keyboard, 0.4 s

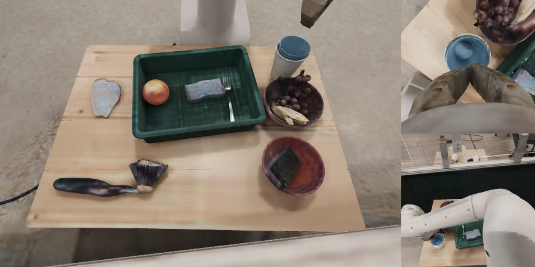R 267 361 489, -9 99 -15, -69 -17 -71, 39. Camera 549, 0 90 45, 100 0 0

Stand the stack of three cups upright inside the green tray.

> d15 f8 w16 i1 e1 j1 x1
